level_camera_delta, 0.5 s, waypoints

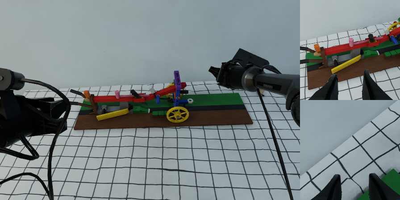R 274 458 568, 34 62 70, 80 20 -57, 26. L -198 258 262, 25 46 85, 96 0 -28, 22. Camera 550, -4 70 72, 100 5 0

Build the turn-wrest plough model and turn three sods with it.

R641558501492530465501 L500500500500500500501
